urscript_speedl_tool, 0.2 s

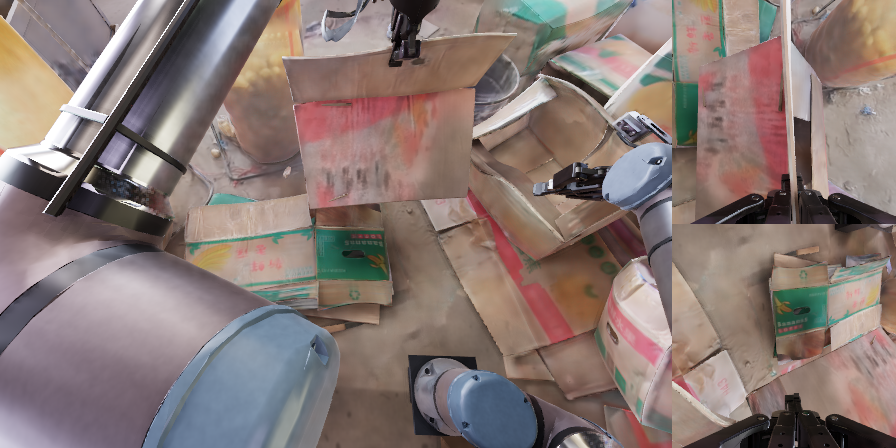R 393 460 287, -51 79 34, -83 -56 5, 0. L 105 329 489, -3 97 25, -7 -26 96, 5. Camera 945, -1 91 42, 100 1 0

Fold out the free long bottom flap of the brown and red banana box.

speedl(in_tool([0.000, 0.000, 0.000, 0.00, 0.00, 0.00]), a=5) # right
rq_move(255) # right
speedl(in_tool([0.049, -0.025, -0.011, 0.03, -0.10, 0.37]), a=5) # left
rq_move(255) # left
